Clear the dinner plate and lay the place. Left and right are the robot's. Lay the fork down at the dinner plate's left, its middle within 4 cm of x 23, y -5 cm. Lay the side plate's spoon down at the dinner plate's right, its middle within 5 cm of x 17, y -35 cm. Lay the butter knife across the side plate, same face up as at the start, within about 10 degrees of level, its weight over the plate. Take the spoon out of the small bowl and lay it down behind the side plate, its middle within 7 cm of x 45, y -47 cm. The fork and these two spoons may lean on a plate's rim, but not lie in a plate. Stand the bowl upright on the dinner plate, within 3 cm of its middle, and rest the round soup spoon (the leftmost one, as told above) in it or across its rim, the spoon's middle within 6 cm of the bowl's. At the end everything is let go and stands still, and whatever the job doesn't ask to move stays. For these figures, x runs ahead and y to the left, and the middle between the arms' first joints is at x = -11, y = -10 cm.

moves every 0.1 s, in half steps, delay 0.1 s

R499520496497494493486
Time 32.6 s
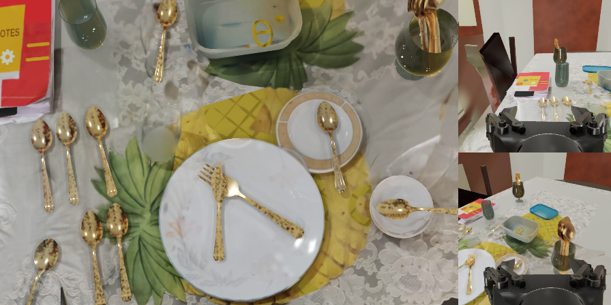C575 R589717319448557564577499564090e628684180 L431756272485527595599501515089e457704118

R496538489494488489486
R491566482489478480471e530432529
R491584478484470473478e539418545
R489610470479466468465
R485620469481464469476
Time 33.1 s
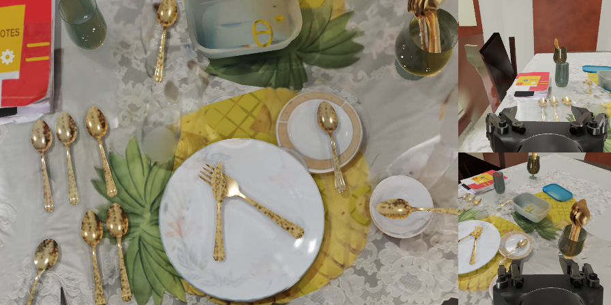C575 R588731316449570550565492576057e634674187 L431756272485527595599501515089e457704118

R479626464479462468478
R480628462479462468489
R479618466481462469493
R481608467479462468500
R482588473480464471500
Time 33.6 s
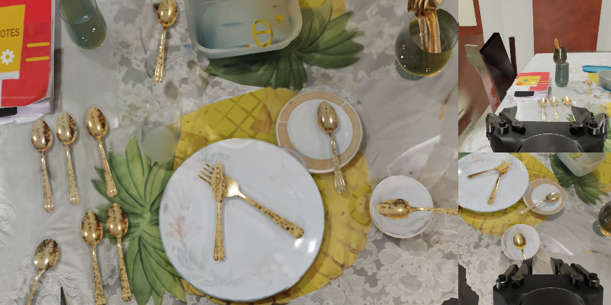C575 R586761308462590523535491593031e642665207 L431756272485527595599501515089e457704118

R483574477482466471500
R489554482485474477500
R488538488490480486500
R495518495495490493500
R496506497
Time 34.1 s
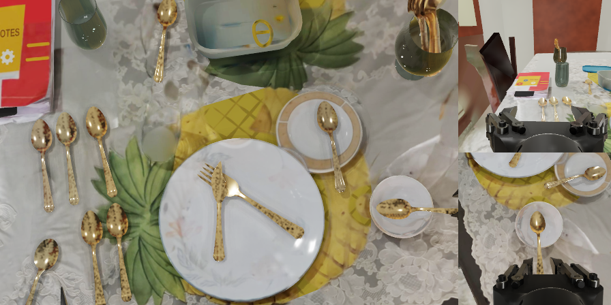C575 R584776303477597505512498599031e645663228 L431756272485527595599501515089e457704118

hold
hold
hold
R500518500
R498534502
R494542497
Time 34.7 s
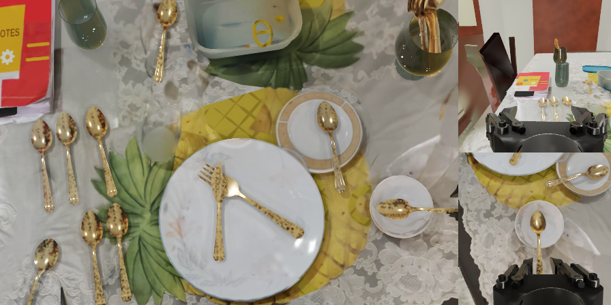C575 R584778304478597505512498599031e645663230 L431756272485527595599501515089e457704118

R492540497
R494532497
R494524497
R496514497500498502470
R496508497500498502470
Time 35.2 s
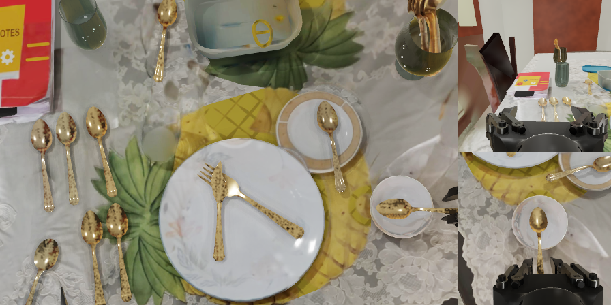C575 R583785304478597505511498599026e645664235 L431756272485527595599501515089e457704118

R500504498500500500480
R500502498500500500491
R500502498500500500491
R500502498498500500491
hold
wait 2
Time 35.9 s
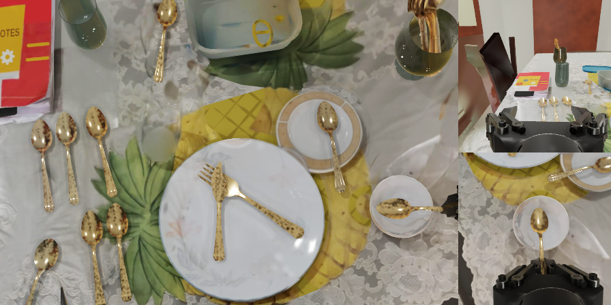C575 R583786304478597504511498599009e645664236 L431756272485527595599501515089e457704118

hold
R498486498
R498470498
R487462518505512507491
R480462535510524512491
R469470552510536514491
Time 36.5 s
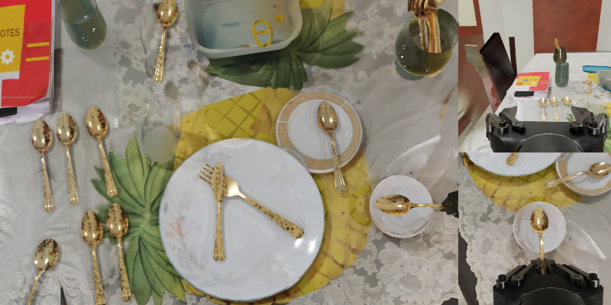C575 R581781305475597506517498599009e645665234 L431756272485527595599501515089e457704118

R460478562510544516491
R449486575510546516491
R442490582510546514491
R434496593509546509491
R429498598509546508491e485508605
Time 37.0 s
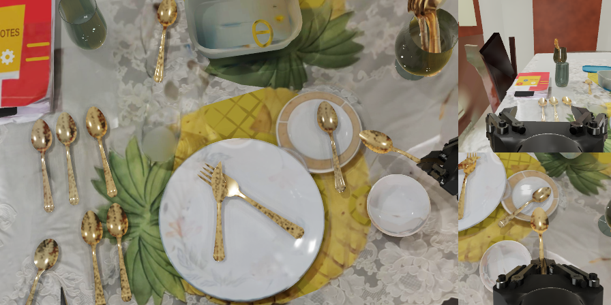C575 R571777324471592526557495582010e644668239 L431756272485527595599501515089e457704118

R426504610509546506491e471502629
R425512611507546505491
R423520611507544507491
R423522615507544507491
R430530604507542507491e420510633
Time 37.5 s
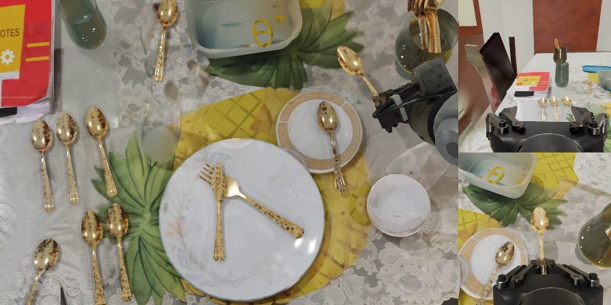C575 R557779350480588542586495551010e637670265 L431756272485527595599501515089e457704118

R434532595509540508491e416512616
R458532562505528505491
R470532538503518505491
R489520516502510502491
R493506505
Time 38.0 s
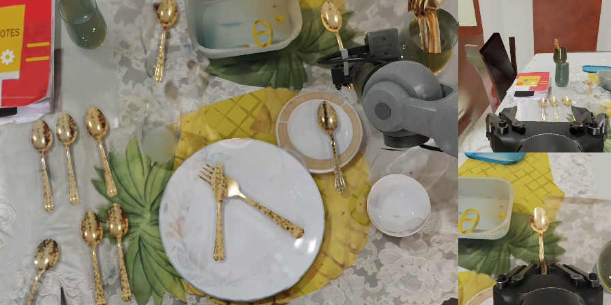C575 R546787370490585552598499521010e621674289 L431756272485527595599501515089e457704118

R498498502
R499496504
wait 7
R500512500
R500524500
R500534498
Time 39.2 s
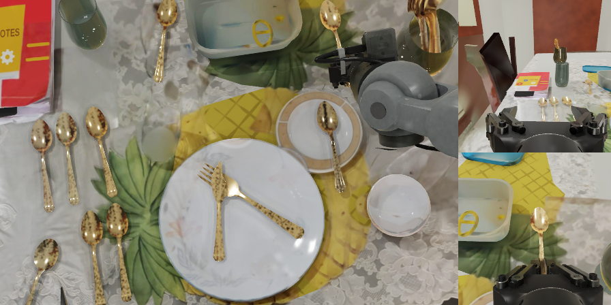C575 R545788371490585552598499520010e620675290 L431756272485527595599501515089e457704118

R501536496498502500491
R499528496
R497522493
R499514496500498500514
R501510496500498500513
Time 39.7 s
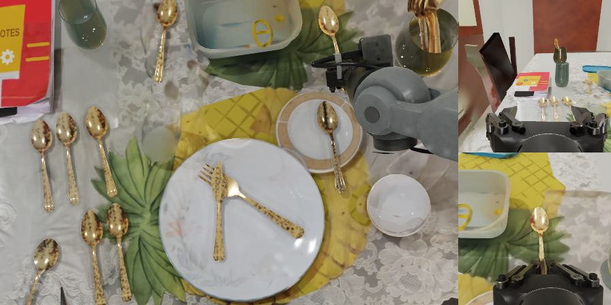C575 R545794371491585552598499519010e618677292 L431756272485527595599501515089e457704118

R503506496500500498511
R503506496
R499506494
R499504494
R499504494
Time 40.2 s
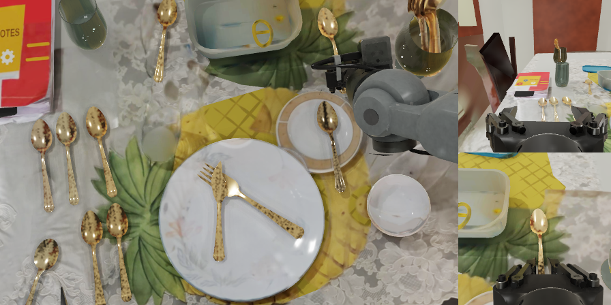C575 R545794371491584553598499519021e618677292 L431756272485527595599501515089e457704118

R501504496
R501504496
R501504496
R501504496
R501504496
R501504496
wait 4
R498484500
R498468500
R500450476492502501500
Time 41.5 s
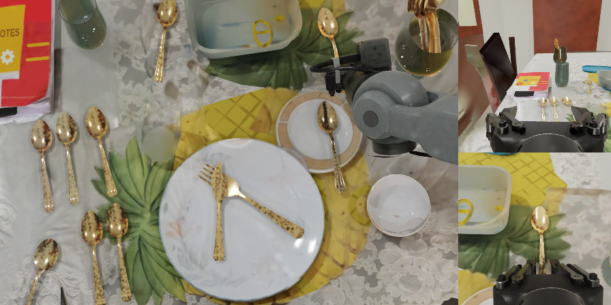C575 R545793370491585552598498520021e618677292 L431756272485527595599501515089e457704118

R500440447486504500500
R494446414474506498500
R490460385462506494500
R484466384461506494500
R481470390462506494500
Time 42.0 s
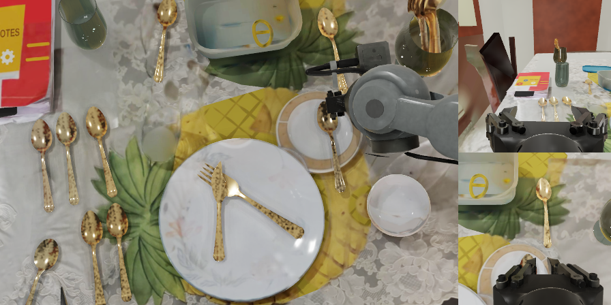C575 R545784348497595530599498515021e622672289 L431756272485527595599501515089e457704118

R483482418476504496500
R485492445488500498500
R495500471
R497500491
hold
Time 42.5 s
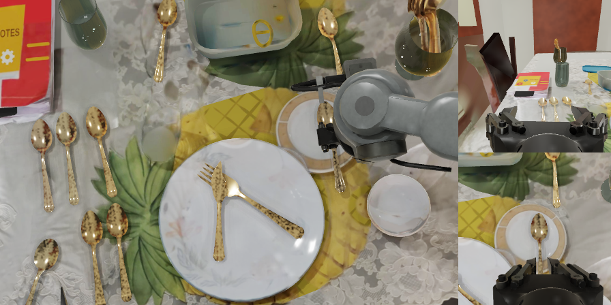C575 R542782331500599514599498514021e621671290 L431756272485527595599501515089e457704118

hold
R500514502
R499530504
R499540504500498500500
R500540502
R502532500
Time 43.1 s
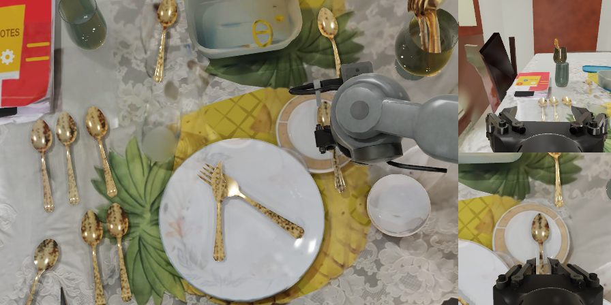C575 R542788332500599514599498514021e619672291 L431756272485527595599501515089e457704118

R502524500
R500514502500500500479
R500508502500500500479
R500504502500500500487
R502502502500500500492
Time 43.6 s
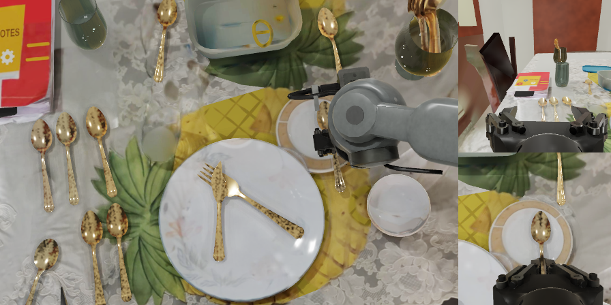C575 R542792332500599514599498515009e618673292 L431756272485527595599501515089e457704118

R502502500500500500492
R502502500500500500492
R502488500
R502474500
R504458478508498501492
R505452458516496503492
R508468412517496505492
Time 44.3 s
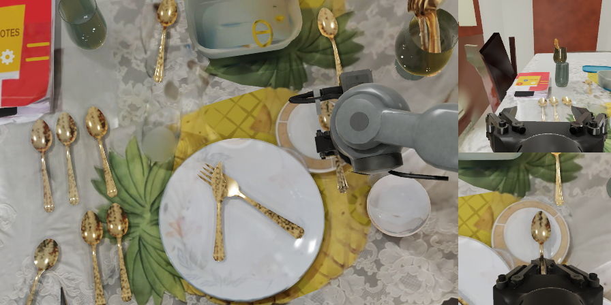C575 R542786330500598518599497516009e621672289 L431756272485527595599501515089e457704118

R515486385516496503492
R517504367
R516510375
R512518411
R510524437
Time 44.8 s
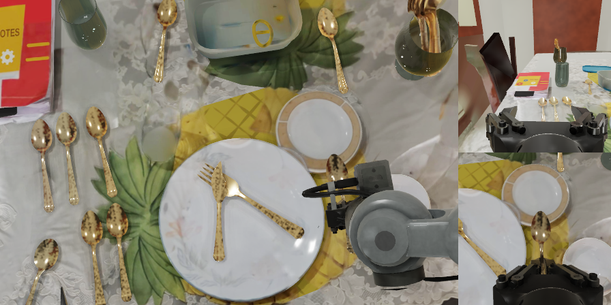C575 R544784304498596527598497518009e629673279 L431756272485527595599501515089e457704118

R507516469
R504506486
hold
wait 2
R502512502
R502526502
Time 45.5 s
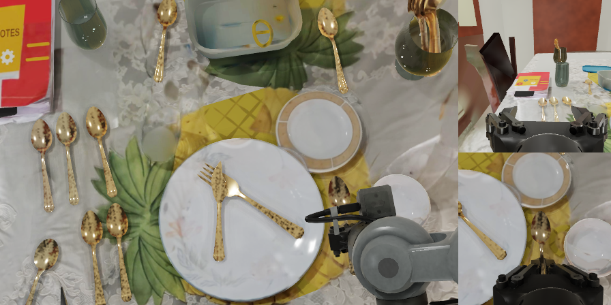C575 R545787298498597526598497518009e630674278 L431756272485527595599501515089e457704118

R502532498
R500532498
R500524498
R500518498
R498510498500498500514
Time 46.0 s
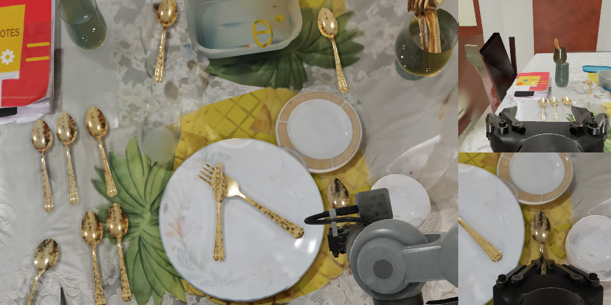C575 R546793299498596526598497518009e628676281 L431756272485527595599501515089e457704118

R498508498498498500513
R500504498498500500511
hold
hold
hold
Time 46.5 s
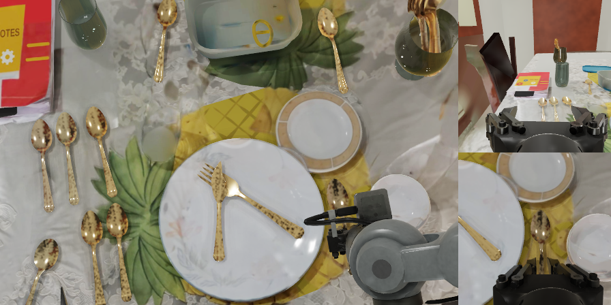C575 R546794299498597526598497518020e627676281 L431756272485527595599501515089e457704118

R498484500
R498470502
R471454505500502502500
R446446509500506502500
R400456516497508504500
R370474517495510503500
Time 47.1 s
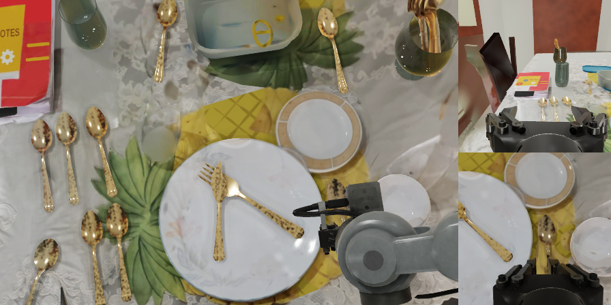C575 R540786298499597523599497513020e623676286 L431756272485527595599501515089e457704118

R352490523495508503500
R349498518496508501500
R358500514496510501505e351516581
R363496508493508503505e361512561
R395496511496504501500
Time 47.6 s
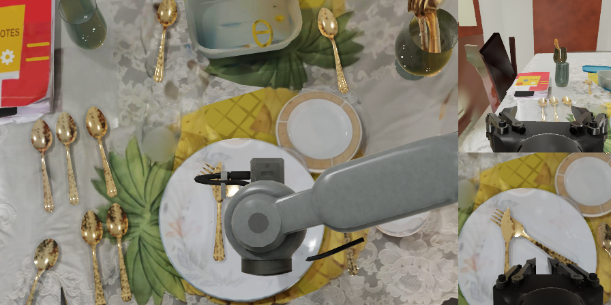C575 R508784302501598518600498501023e593681308 L431756272485527595599501515089e457704118

R421498510500504502500
R461502502
R486502498
hold
hold
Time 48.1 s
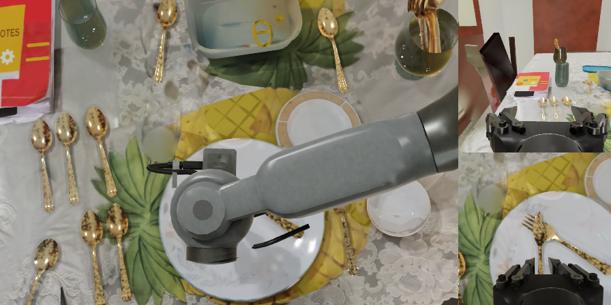C575 R496784304501599517600500499025e579683313 L431756272485527595599501515089e457704118

hold
R498516502
R497532504
R499542504
R502542502498502498500
R502532500
R500524500
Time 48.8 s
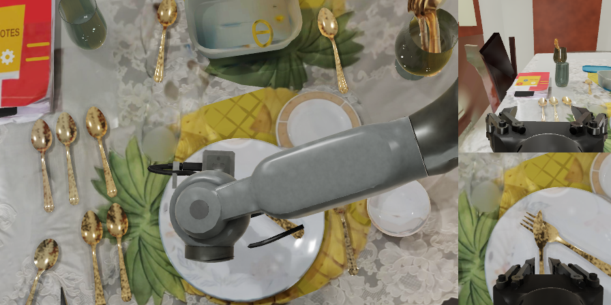C575 R495792305501599516600499498025e578686312 L431756272485527595599501515089e457704118

R500514500500498500494
R500508500500498500494
R500506500500500500477
R500506500500500500480
R500504500502500500489
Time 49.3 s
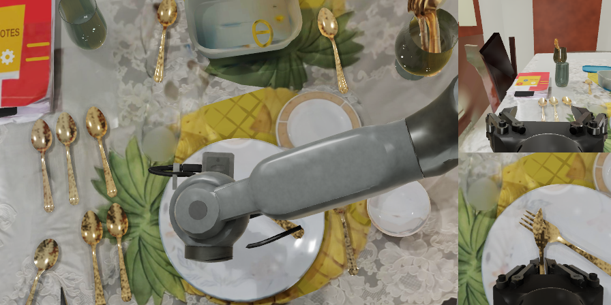C575 R495794305501599516600499498011e577687312 L431756272485527595599501515089e457704118

R500504500502500500490
R500504498500498500490
R500502498498498500490
R502502498
R502502498
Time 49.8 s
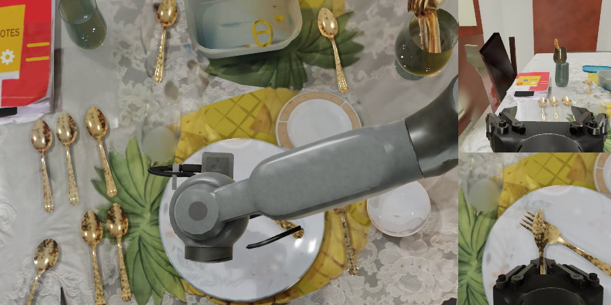C575 R495794305501599517600499498011e577687312 L431756272485527595599501515089e457704118

R502502498
R502502498
R502502498
R502502498
hold
R502486498
R502470498
R521452520
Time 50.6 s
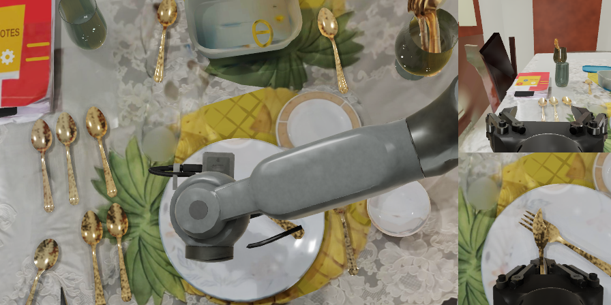C575 R496793304502599516600499498011e579686312 L431756272485527595599501515089e457704118

R542444541502498502490
R578456571502498500490
R601470589
R616486598500500500490
R620496598
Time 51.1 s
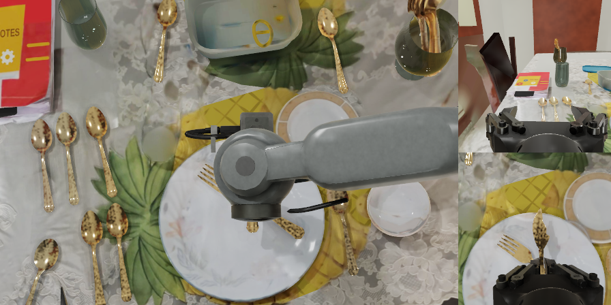C575 R508784315500599515600499503011e593679308 L431756272485527595599501515089e457704118

R616500598500500500490
R611504591500496500490
R586512569500498498490e551502462
R561520546500500498490e528510476
R525516520
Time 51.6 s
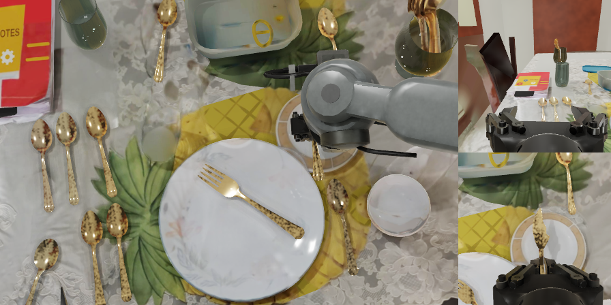C575 R534786336500599514600499508011e613674297 L431756272485527595599501515089e457704118

R513506510
hold
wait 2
R502508502500498500490
R502516500500496500490
R504520499
